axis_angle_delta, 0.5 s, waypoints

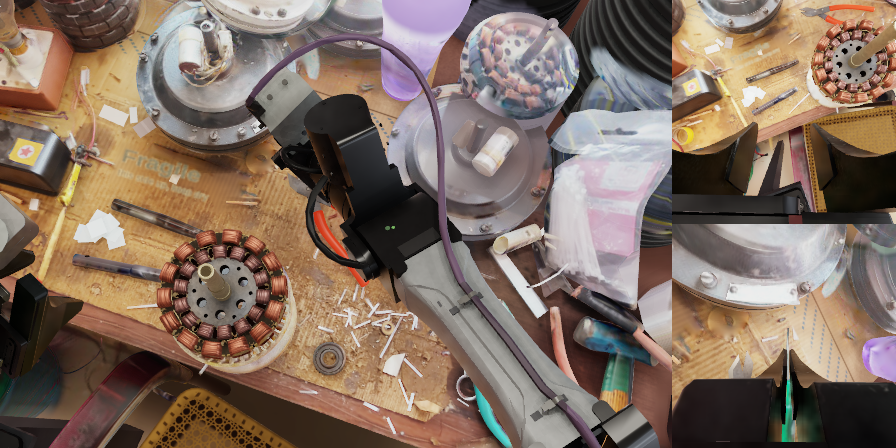R 452 133 26, 54 63 -56, 84 -45 30, 2. L 184 279 177, 74 -27 -62, -35 -93 -2, 60. Camera 153 -3 748, 28 11 -95, 35 -94 0

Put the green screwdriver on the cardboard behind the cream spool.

right position: 0.6 0.0 -1.0; rotation: 0.34 -0.39 -0.86 1.3; gripper: 1.6
left position: 0.0 0.0 -0.1; rotation: -0.21 0.98 -0.05 0.4; gripper: 6.0
